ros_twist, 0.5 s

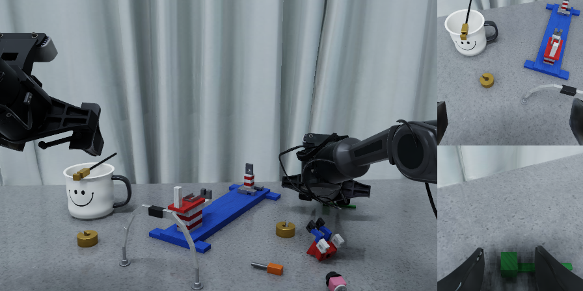R 584 -215 30, 81 -30 -50, -35 -94 -1, 40. L 280 215 219, 76 -19 -61, -24 -97 0, 100. Camera -287 31 369, 96 -3 -27, -3 -100 0

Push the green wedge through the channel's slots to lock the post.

right_twist: {linear: {x: 0.000, y: 0.001, z: 0.001}, angular: {x: 0.00, y: 0.00, z: 0.00}}
right_gripper: {position: 0.039}
left_twist: {linear: {x: 0.000, y: 0.000, z: 0.000}, angular: {x: 0.00, y: 0.00, z: 0.00}}
left_gripper: {position: 0.100}
